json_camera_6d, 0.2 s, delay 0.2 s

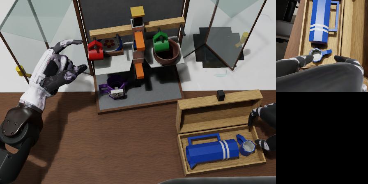R 282 101 820, -47 51 72, -24 -86 45, 39, tips -26 87 164, -28 148 171, -36 102 114, -47 103 106, -63 105 95. L -128 -79 753, 92 -31 -24, -21 -91 35, 54, tips 15 98 155, 12 171 153, 27 113 100, 43 111 100, 65 111 101. Camera 858, 0 -46 -89
{"right": {"position": [0.282, 0.101, 0.820], "rotation": [-0.849, -0.034, -0.527, -0.244, -0.860, 0.448], "gripper": 0.039, "thumb": [-0.026, 0.087, 0.164], "index": [-0.028, 0.148, 0.171], "middle": [-0.036, 0.102, 0.114], "ring": [-0.047, 0.103, 0.106], "little": [-0.063, 0.105, 0.095]}, "left": {"position": [-0.128, -0.079, 0.753], "rotation": [0.329, 0.274, 0.904, -0.215, -0.910, 0.355], "gripper": 0.054, "thumb": [0.015, 0.098, 0.155], "index": [0.012, 0.171, 0.153], "middle": [0.027, 0.113, 0.100], "ring": [0.043, 0.111, 0.100], "little": [0.065, 0.111, 0.101]}}

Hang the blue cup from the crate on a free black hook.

{"right": {"position": [0.297, 0.117, 0.830], "rotation": [-0.808, -0.198, -0.555, -0.154, -0.839, 0.523], "gripper": 0.045, "thumb": [-0.026, 0.087, 0.164], "index": [-0.028, 0.148, 0.171], "middle": [-0.036, 0.102, 0.114], "ring": [-0.047, 0.103, 0.106], "little": [-0.063, 0.105, 0.095]}, "left": {"position": [-0.128, -0.079, 0.753], "rotation": [0.328, 0.274, 0.904, -0.215, -0.910, 0.354], "gripper": 0.058, "thumb": [0.015, 0.099, 0.155], "index": [0.012, 0.170, 0.153], "middle": [0.027, 0.113, 0.100], "ring": [0.043, 0.111, 0.100], "little": [0.065, 0.111, 0.101]}}
